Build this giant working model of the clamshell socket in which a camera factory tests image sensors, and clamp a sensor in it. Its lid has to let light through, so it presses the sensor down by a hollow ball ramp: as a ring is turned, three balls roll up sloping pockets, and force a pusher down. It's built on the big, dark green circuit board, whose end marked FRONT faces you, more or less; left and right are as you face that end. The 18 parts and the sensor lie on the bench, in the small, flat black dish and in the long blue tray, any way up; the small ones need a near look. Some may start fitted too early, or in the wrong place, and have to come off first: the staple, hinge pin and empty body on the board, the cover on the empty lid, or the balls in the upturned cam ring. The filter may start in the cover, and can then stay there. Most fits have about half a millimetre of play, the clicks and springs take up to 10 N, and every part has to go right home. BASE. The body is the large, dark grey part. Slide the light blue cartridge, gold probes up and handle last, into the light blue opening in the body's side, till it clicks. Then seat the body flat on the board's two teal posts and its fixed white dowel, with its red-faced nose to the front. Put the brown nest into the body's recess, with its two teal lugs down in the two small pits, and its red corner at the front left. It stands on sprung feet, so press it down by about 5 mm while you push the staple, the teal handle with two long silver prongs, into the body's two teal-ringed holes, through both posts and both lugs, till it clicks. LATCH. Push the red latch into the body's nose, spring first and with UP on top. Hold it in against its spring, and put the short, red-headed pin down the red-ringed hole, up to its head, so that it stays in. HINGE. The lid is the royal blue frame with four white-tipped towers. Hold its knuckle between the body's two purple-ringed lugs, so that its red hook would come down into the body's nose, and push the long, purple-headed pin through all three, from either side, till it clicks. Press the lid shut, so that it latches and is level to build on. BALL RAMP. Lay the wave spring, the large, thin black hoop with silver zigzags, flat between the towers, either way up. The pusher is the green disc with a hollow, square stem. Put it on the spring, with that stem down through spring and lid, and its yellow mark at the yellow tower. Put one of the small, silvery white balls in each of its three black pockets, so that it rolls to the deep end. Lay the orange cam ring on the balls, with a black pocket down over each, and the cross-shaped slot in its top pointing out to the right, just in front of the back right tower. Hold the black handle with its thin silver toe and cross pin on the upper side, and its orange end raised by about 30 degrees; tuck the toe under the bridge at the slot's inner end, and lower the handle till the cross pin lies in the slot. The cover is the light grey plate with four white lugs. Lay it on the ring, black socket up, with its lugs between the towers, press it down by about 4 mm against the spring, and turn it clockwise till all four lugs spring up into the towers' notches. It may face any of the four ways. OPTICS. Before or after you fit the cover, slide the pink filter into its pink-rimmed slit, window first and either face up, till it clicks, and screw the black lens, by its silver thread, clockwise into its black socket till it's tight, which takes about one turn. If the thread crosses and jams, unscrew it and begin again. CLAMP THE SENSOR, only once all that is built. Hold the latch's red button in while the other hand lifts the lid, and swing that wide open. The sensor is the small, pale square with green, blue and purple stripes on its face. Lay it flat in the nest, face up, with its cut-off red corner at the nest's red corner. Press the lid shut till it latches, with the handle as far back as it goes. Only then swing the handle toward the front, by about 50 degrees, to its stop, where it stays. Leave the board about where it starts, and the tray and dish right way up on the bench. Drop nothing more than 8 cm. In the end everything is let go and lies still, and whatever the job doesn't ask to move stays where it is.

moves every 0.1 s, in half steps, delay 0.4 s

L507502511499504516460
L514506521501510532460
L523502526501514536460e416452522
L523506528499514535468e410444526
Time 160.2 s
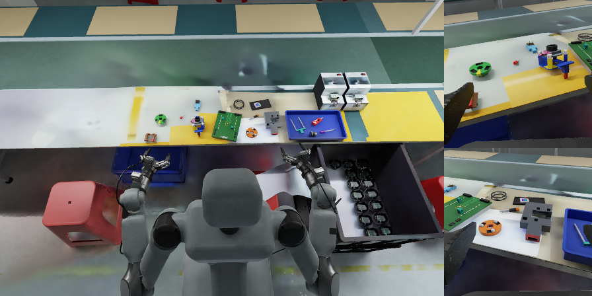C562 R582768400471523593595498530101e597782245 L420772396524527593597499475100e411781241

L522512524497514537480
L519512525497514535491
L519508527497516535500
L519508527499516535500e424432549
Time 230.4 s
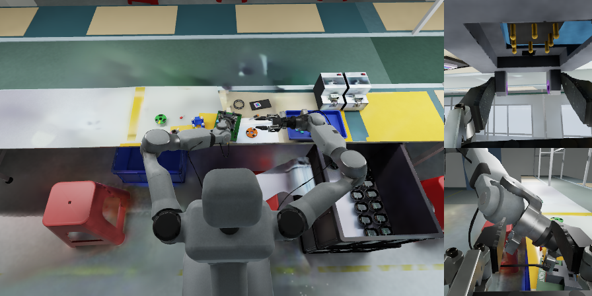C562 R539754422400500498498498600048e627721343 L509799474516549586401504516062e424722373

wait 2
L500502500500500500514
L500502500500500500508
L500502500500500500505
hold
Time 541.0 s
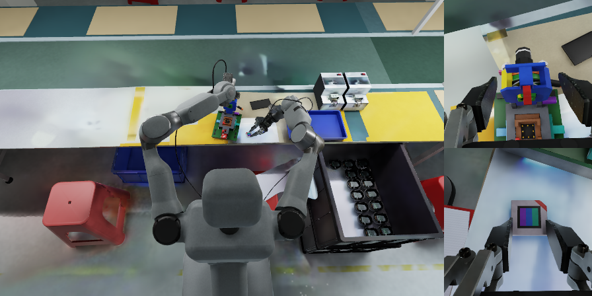C562 R540813442437577488480499598035e587716373 L509761474512580559598500480060e432691370

hold
hold
hold
R518476503501500498500 L471500493
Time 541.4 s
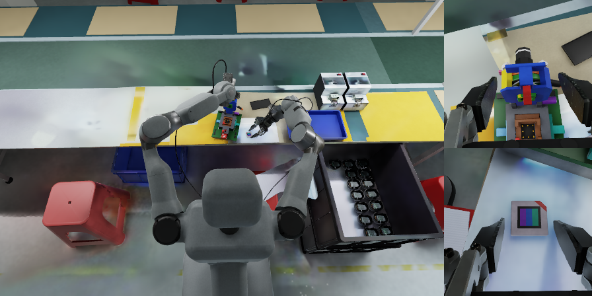C562 R540813442437577488480499598052e587715373 L509761474512580559598500480060e432691370

R537454508 L443500486
R544448514501502496500 L434498490
R520472508504502487500 L438496489
R495490503506500475500 L436498484
R485496493503498478500 L439498487
R486496491503498478500 L440498485e459476470
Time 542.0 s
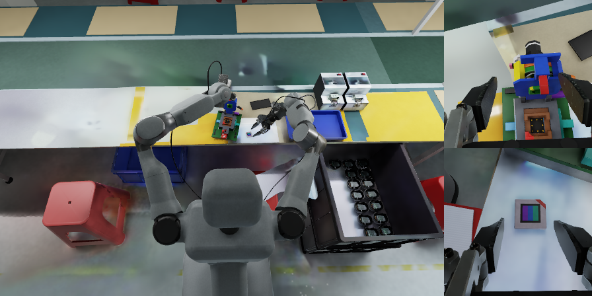C562 R544807443438577487479500598052e588712373 L502762472511580559598501480060e426691368

R496500492505500472500 L436498484e456472465
R490494493505498477500 L434494490
R492494493503498478500 L438498489
R500500494503500478500 L445500487
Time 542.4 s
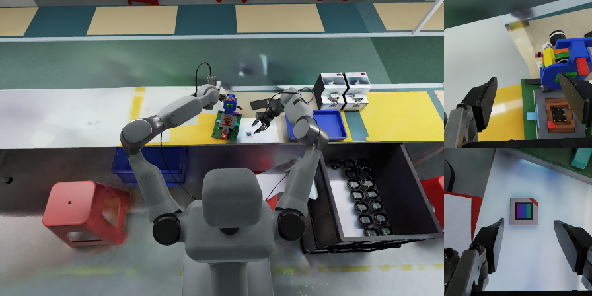C562 R544804444450586490480499598052e586702372 L490762470512580559598500480060e415690364

R492498498503500482500e482474497 L449498490e474476471
R497500497502500486500e490484497 L463498491e487470475
R490496497505500478500 L476496497
R487494496506500468500 L488498498
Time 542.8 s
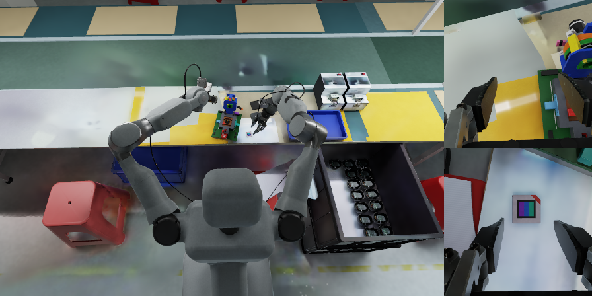C562 R543803443465594493480500598052e580692371 L478762467512580559598500480060e408686358

R483492495507498464500
R491496495507498464500e454480498 L497496501e511476493
R493496496506498466500e466490500 L497496503e515472492
R480494496505498472500 L495496503
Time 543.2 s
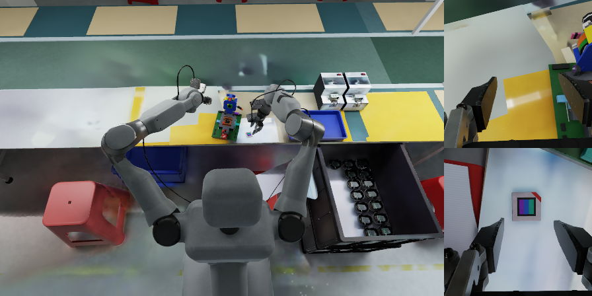C562 R541803443480598496481500598052e575687370 L472762466512580559598501480060e405683354

R482494497504498480500
R490494499505500478500
R498494499506500475500e479512506 Le512478495
R488496498505498477500e489518509 Le514474494
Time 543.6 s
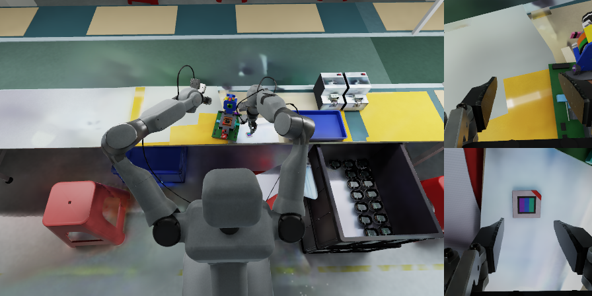C562 R540802442506600501480500598052e565682370 L472762466512580559598501480060e406681353

R483504495500500492500 L497496501
R492504498
R503500503
R503500503
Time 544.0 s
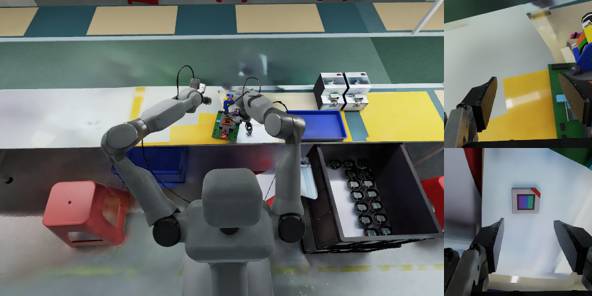C562 R538800442523597505480500598052e557682370 L472762466512580559598500480060e407679353

hold
hold
hold
hold
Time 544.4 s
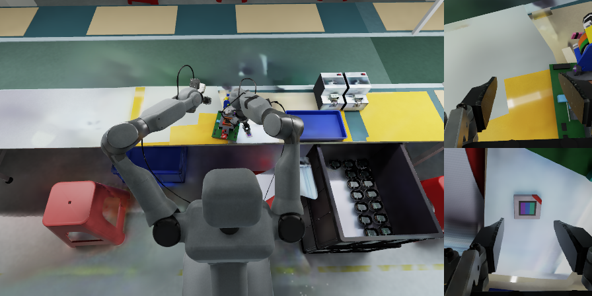C562 R536800441525597505480500598052e556683371 L472761466511580559598501480060e408678353

R506520502500500500495
R511536504500500500495
R513538500e525534514
R510530501e529534513
R498526499
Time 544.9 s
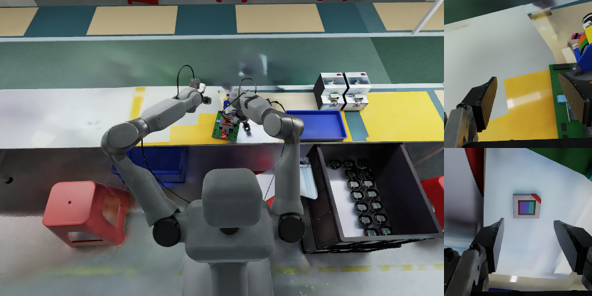C562 R536801442525597505480500598051e557684371 L472761466512580559598501480060e408677353

R496522499
R500516500
R502514501e519520506
R504514501e521524507
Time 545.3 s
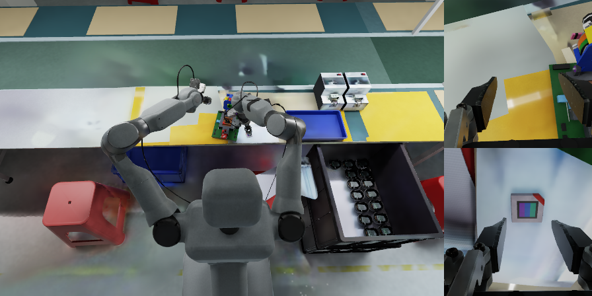C562 R539807442526596505480500598048e561689373 L472761466512580559598501480060e408677353

R497516497
R498512499
R499506502
hold
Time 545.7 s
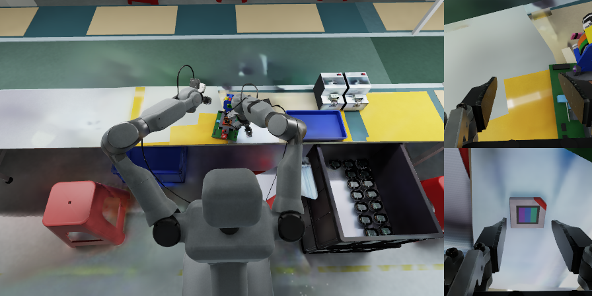C562 R540811443526596505480500598048e562692374 L472761466512580559598501480060e408677353

hold
hold
R497502501
R497504501
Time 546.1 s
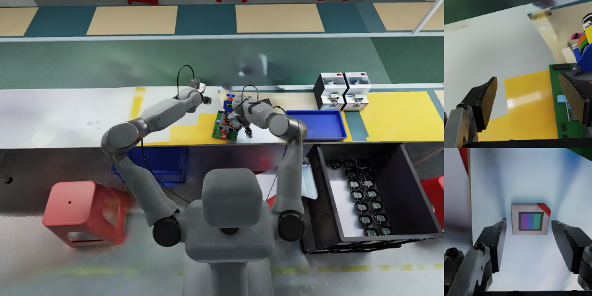C562 R540813442526597505480501598048e564694375 L472761466512580559598501480060e408677353

R498504499
R500500500
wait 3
R500500500500500500475
R500500500500500500475
R500502500500500500483
R500502500500500500488
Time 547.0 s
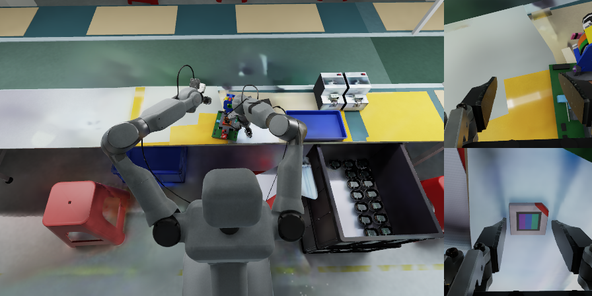C562 R540813443525597505480500598048e564694375 L472761466512580559598501480060e408677353

R500502500500500500488
R500502500500500500488
hold
hold
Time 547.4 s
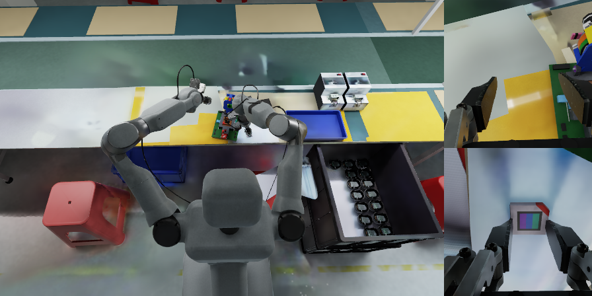C562 R540813443525597505480500598035e564694375 L472761466512580559598501480060e407677352

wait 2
R498476499500498500490 L471500491
R498450499500494500490 L443500480
R497432503500494500490 L426504475
R499452504 L454504479
R492470506499488502490e518494495 L457504478e482482469
R487474507499478504490e520498496 L443502474e477478459
R479472506498478506490 L422500475
R486478504499486502490 L449502482
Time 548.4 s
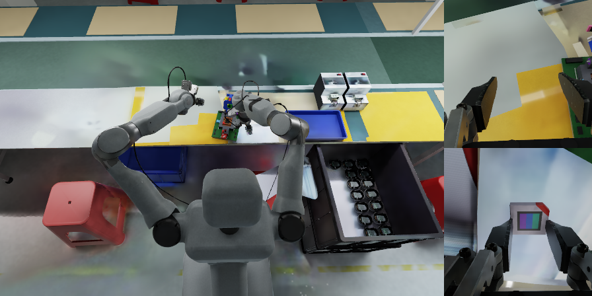C562 R540803443525597506477500597035e565689373 L460761463511580559598500481060e400677346

R478476510499480502490 L484504491
R466470516499466504490 L502504494e514478496
R454466525501464504490e495504503 L501502496e518474495
R452470527501464503490e492510506 L497500497
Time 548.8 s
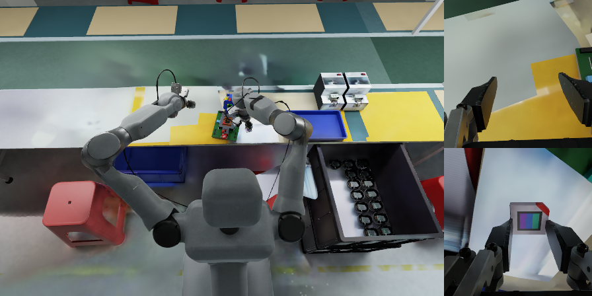C562 R538800444522597508464501593035e566688372 L450761459511580560598501480060e396675340

R446482525499464504490 L497502497
R446486525499464502490
R447490528501464503490 Le518478497
R447492529503464503490 Le523474499
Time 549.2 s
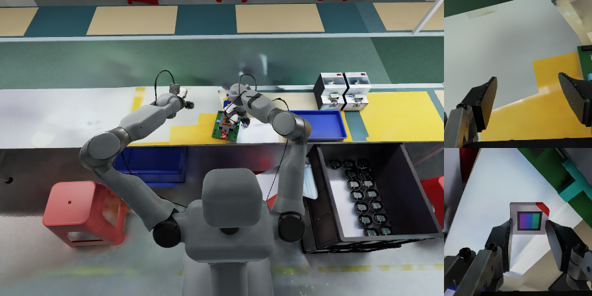C562 R531794448519597512443501582035e565688372 L450761458512580559598500480060e397673339

R452496527504464501490
R455500524503466499490e484526510
R472500514502480501490e497526510
R472504510501480503490 Le521478498
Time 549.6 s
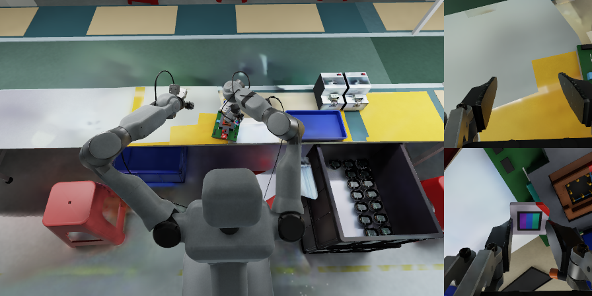C562 R518792454512598517420499560035e559691374 L449762458512580559598501480060e398671339

R475502513503474499490 Le523474499
R476504509503480499490
R482506509503478499490e508520507
R491508510503476499490e517524507
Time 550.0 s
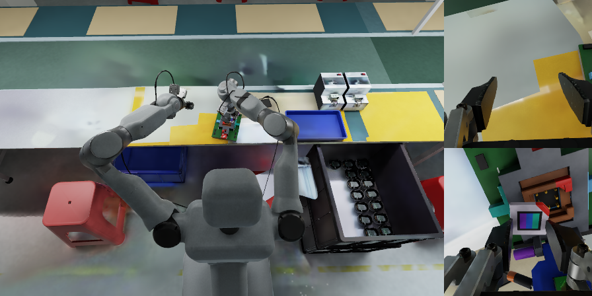C562 R512793458509597521410499544035e557694375 L449762458512580559598500480060e399670338

R484510503501480503490
R489504501500488500490 Le521482500
R496506499 Le521480498
R499510502e513524506
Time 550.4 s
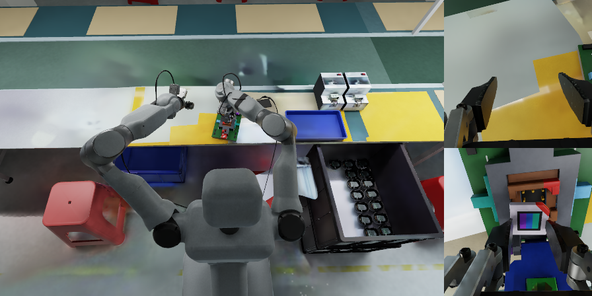C562 R508794460506597524404499527035e556696376 L449761458511580559598501480060e401667338

R500512500e517530507
R495510496
hold
hold
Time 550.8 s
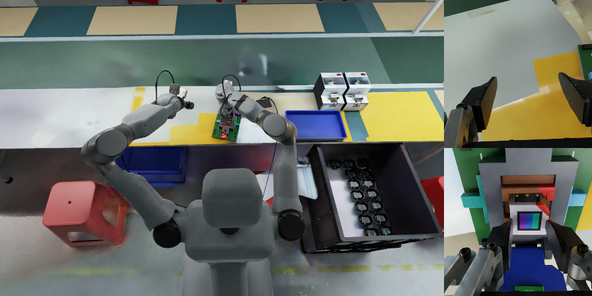C562 R507796461505597525402500520035e557699377 L449761458511580559598501480060e404665338

hold
hold
hold
hold
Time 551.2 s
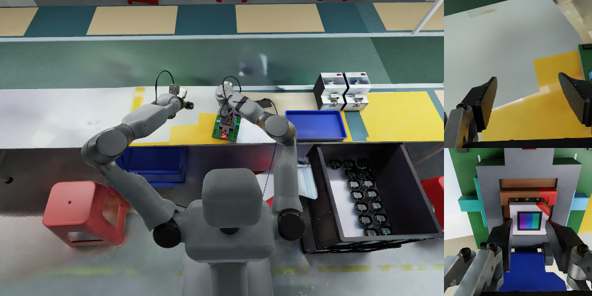C562 R506798461504597525402499520035e559702377 L449762458511580559598501480060e404665338

R502502501
R503506499501500496490
R503504499
R499504497
R501506498
R501508498
R501510498e510520503
